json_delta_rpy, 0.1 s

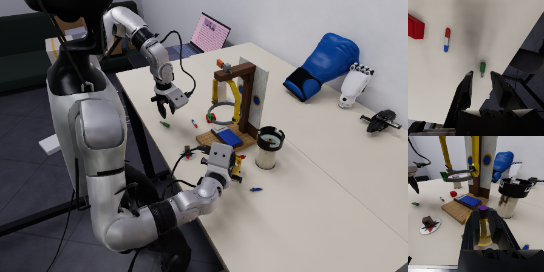R 291 -136 86, 77 64 -9, 64 -77 1, 15. L 227 153 62, 4 1 -100, -96 -29 -4, 32. Camera -11 -546 585, 36 67 -65, 88 -48 -1

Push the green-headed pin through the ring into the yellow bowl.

{"right": {"grip": 0.00}, "left": {"position": {"x": 0.3, "y": 0.1, "z": -0.4}, "grip": 0.40}}
